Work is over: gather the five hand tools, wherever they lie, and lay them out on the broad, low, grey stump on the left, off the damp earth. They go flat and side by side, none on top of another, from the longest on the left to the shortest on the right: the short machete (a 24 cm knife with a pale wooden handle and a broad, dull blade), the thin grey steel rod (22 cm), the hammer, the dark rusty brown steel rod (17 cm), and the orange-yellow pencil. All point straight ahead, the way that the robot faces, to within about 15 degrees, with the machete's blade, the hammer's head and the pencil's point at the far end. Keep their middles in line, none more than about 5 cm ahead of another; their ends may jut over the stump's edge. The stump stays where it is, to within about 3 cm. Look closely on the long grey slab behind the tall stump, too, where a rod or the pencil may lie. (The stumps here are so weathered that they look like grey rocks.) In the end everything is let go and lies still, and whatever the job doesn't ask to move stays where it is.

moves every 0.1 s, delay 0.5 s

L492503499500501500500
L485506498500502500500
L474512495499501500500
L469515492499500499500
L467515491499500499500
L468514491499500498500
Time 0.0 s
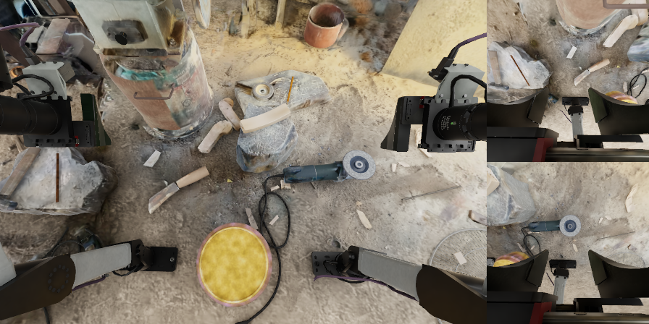C570 R589604300500588547600501499087 L410604304499589546600502499087

L469513491500500498500
L469515492499500498500
L468518493498500498500
L468519494497500497500
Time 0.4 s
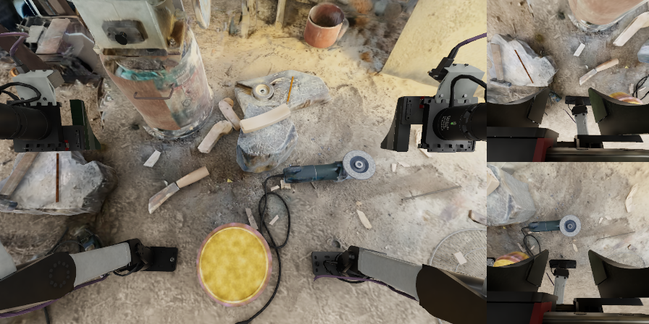C570 R589604300500588547600501499087 L398610301495591542600503506087

L467521495497499497500
L467522495497499497500
L467522494497498497500
L467522495497498496500
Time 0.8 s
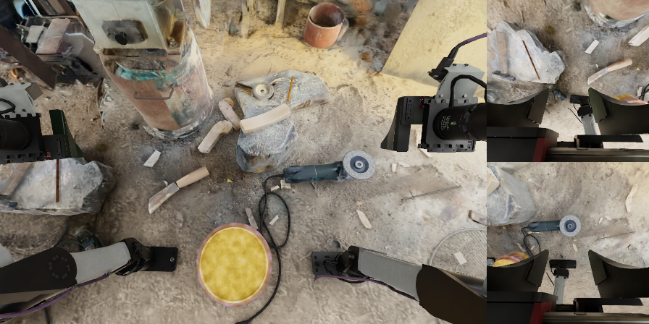C570 R589604300500588547600501499087 L386613297492592539599504512087

L467523495498498496500
L467523495498498497500
L468523496498498497460
L470523496498498497460
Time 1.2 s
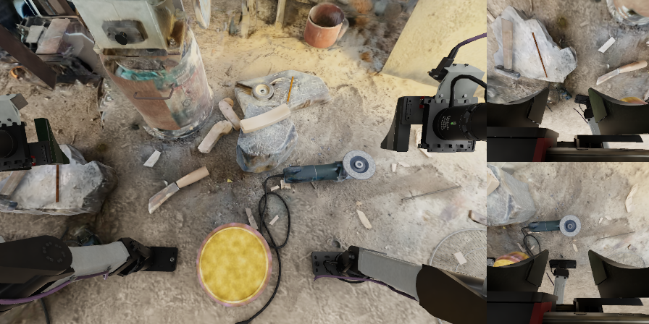C570 R589604300500588547600501499087 L374619294490593534598504518087

L480517498499500497460
L485513499500500497481
L487510499500500498489
L487512499
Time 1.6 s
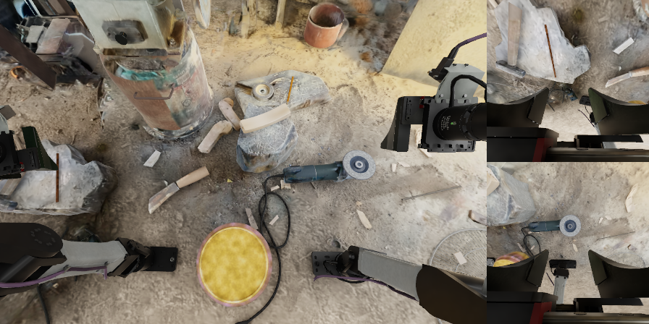C570 R589604300500588547600501499087 L362626292489595530597504525071

L487513499500500497500
L491508500
L494508500500501498500
L495507501
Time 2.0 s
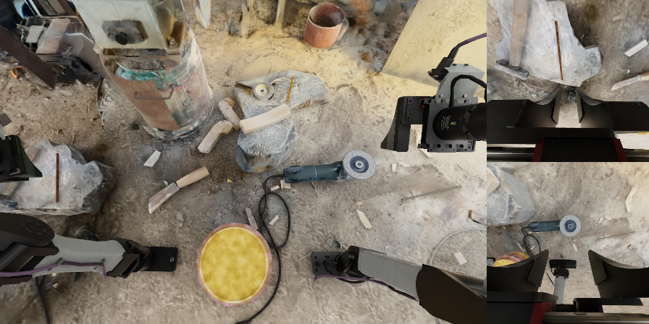C570 R589604300500588547600501499087 L355632291490596527596503528031

L494507501500501498500
L494509500
L495510500
L496508501
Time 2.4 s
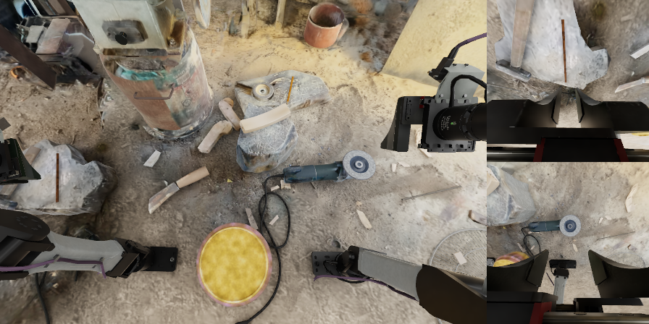C570 R589604300500588547600501499087 L352635290490596526596502529031

L497507501
L498508501
L500508500
L501508499
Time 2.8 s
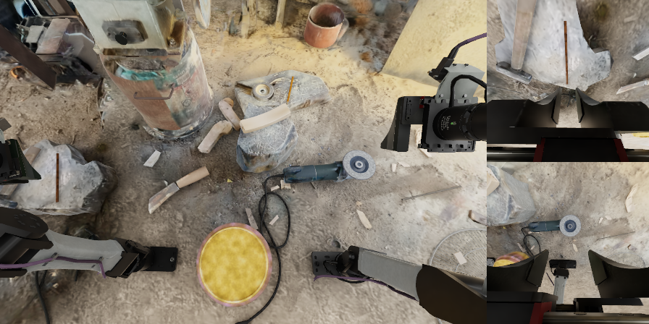C570 R589604300500588547600501499087 L350637291490596526596502529031

L502507498499501497500
L503507497499501497500
L503507497499501496500
L504507497499501496500
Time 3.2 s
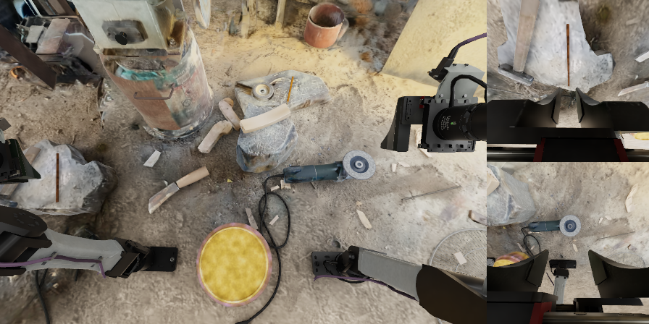C570 R589604300500588547600501499087 L348638292489596527596503529031

L503506497499501497500
L504504498499500497500
L504502499
L504501499
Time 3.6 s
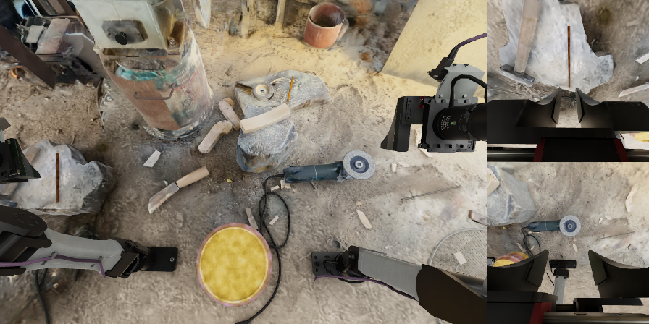C570 R589604300500588547600501499087 L348638292489596527596503529031

L503500500
L502500500
hold
hold
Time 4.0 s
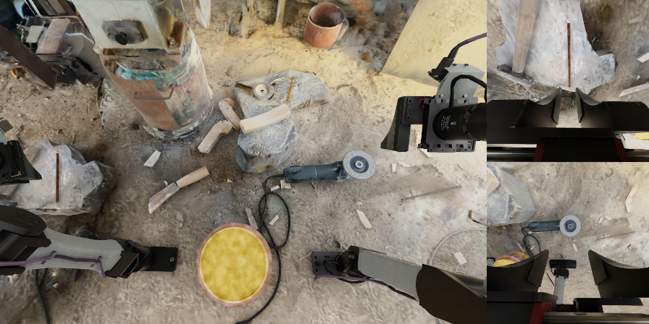C570 R589604300500588547600501499087 L348639291490596526596502529031

hold
hold
hold
L500509502
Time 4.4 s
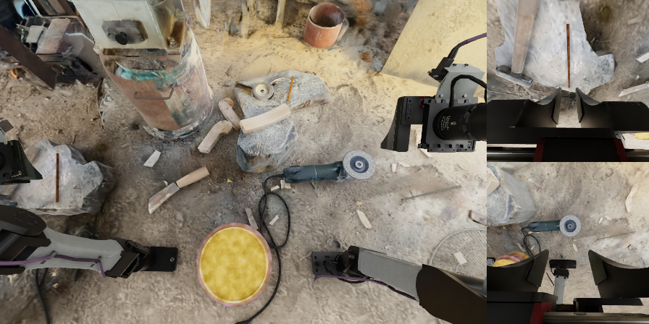C570 R589604300500588547600501499087 L348639292491596526596502529031

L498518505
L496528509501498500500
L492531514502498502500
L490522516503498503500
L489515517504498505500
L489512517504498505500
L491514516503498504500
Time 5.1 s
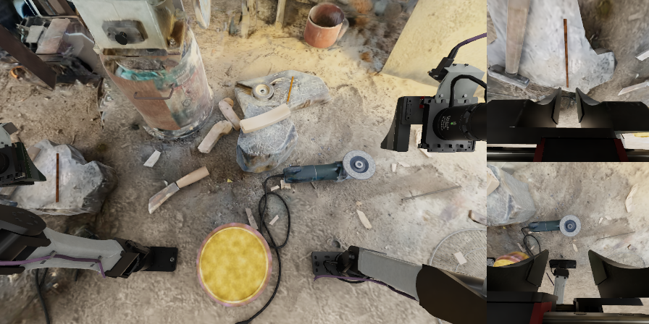C570 R589604300500588547600501499087 L350644290494597524596499529031

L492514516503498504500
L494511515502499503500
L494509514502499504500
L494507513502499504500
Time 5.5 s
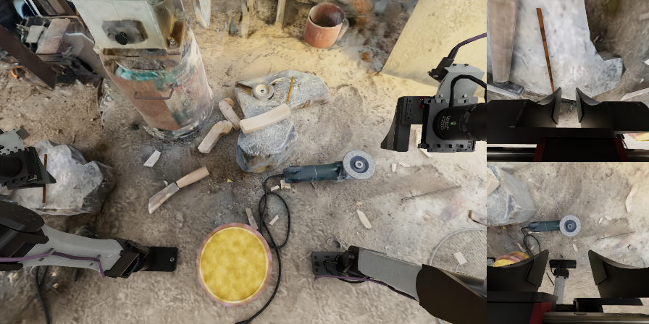C570 R589604300500588547600501499087 L348651292494597524595498530031

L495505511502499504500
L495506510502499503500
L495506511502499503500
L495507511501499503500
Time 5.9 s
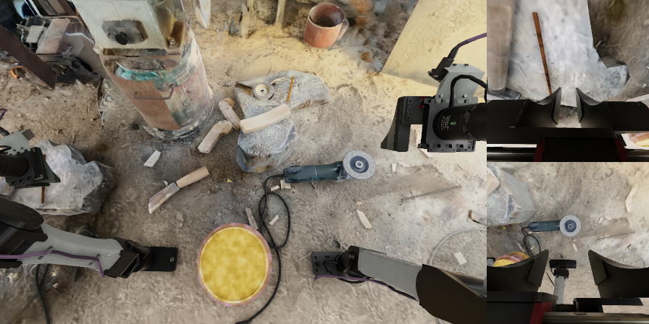C570 R589604300500588547600501499087 L348655294494597524595498531031

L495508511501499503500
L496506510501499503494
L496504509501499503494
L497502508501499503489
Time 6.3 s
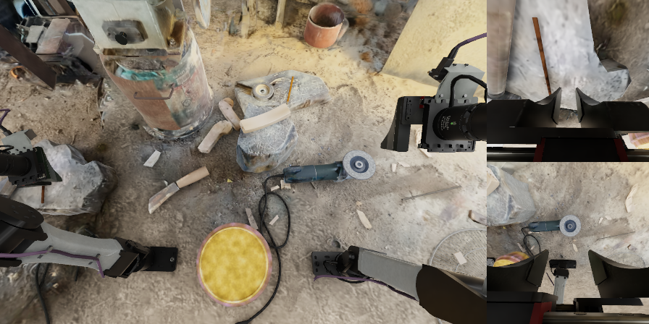C570 R589604300500588547600501499087 L347657295493597525595499531031

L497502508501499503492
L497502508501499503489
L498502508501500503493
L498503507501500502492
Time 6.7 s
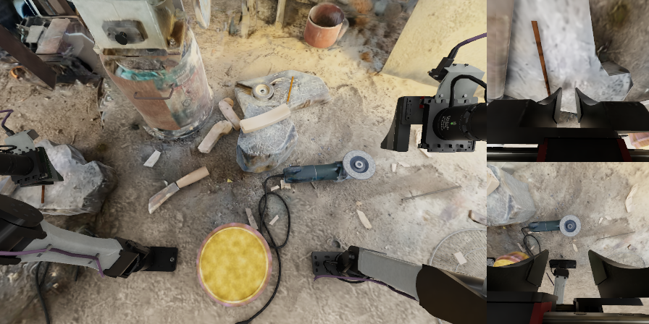C570 R589604300500588547600501499087 L347658296493597525595499531026

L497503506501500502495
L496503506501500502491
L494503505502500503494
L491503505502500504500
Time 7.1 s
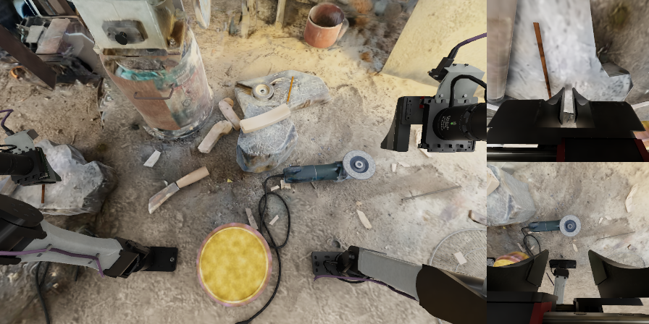C570 R589604300500588547600501499087 L347658296493597525595499532012

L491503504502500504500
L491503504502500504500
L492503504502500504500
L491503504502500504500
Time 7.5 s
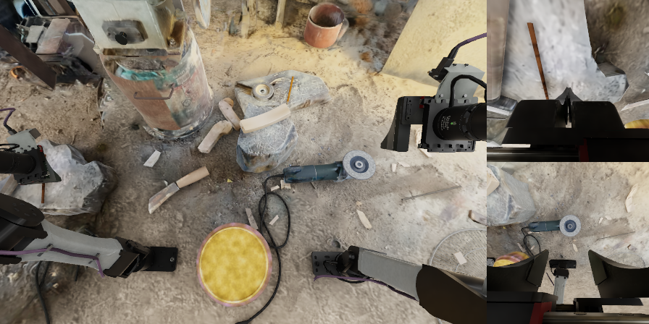C570 R589604300500588547600501499087 L348658297494597525595498532000

L491503504502500504500
L491503504502500504500
L491503504502500504500
L491503504502500504500
L491503504502500504500
L492503504502500504500
L492503504502500504500
L491503504501500504500
L495497502500501502500
L498491498499501501500
L492479499499502501536
L486467500500502501536
L474466502501502503525
L470473500501502503500
L480485494
L486495493
L490497494499502499500
L489499496
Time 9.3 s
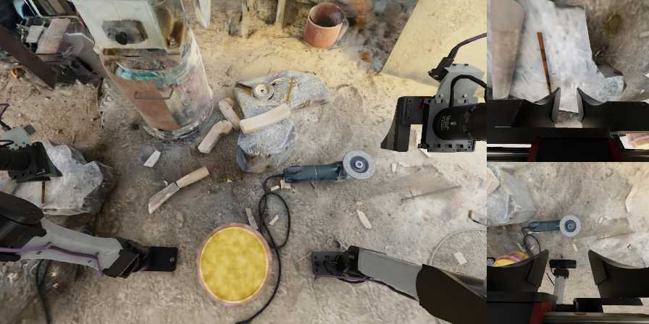C570 R589604300500588547600501499087 L343653300491596527595500531035

L490501496
L492503497
L495505498
L496504498
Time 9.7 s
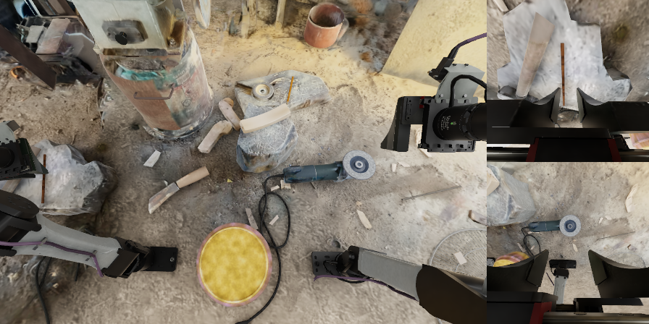C570 R589604300500588547600501499087 L337653299490596526595501532035

L498505497
L497504498
L497504498
L497504498
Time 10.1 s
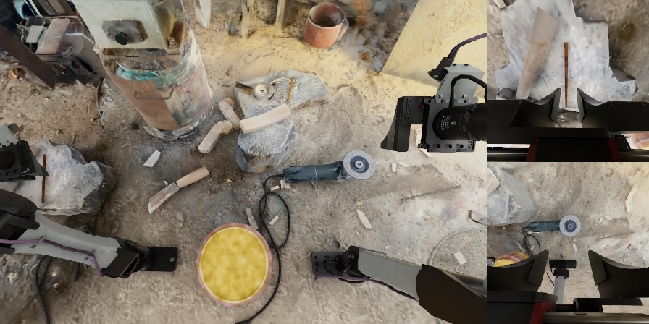C570 R589604300500588547600501499087 L335655299491596526595501532035

L497504498
L497505498
L497503498500501500495
L497503498500502500495
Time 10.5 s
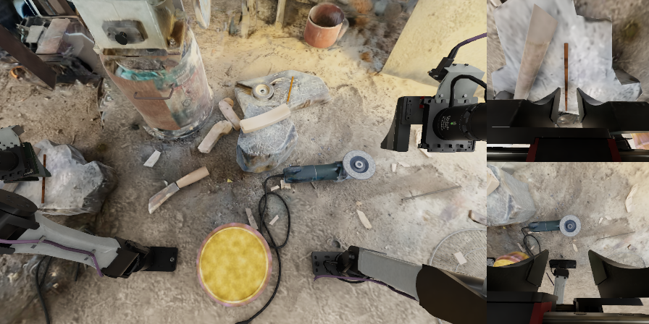C570 R589604300500588547600501499087 L336657298491596525595501532035

L496503498500501500487
L496503497500501501490
L495503497500501501485
L495503497499501501490
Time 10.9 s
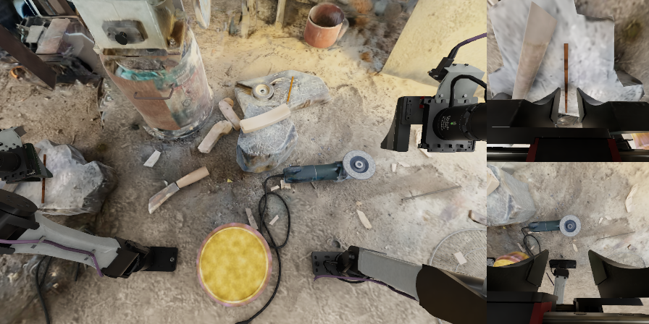C570 R589604300500588547600501499087 L336658298491596526595500532034

L495503496499501501488
L495504496499501502493
L494504496499501502490
L494504495499501502494
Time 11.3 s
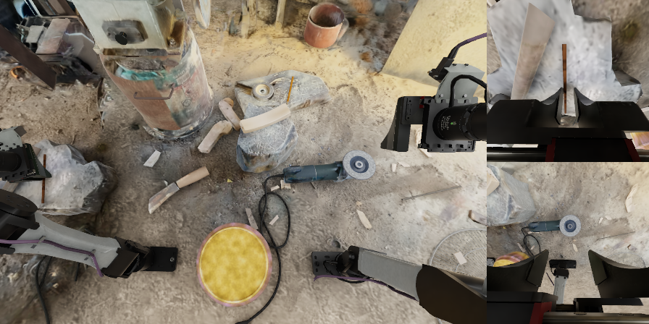C570 R589604300500588547600501499087 L336658299492596527595499531019

L494504495499501502494
L494504495499501502494
L494504495
L494504495
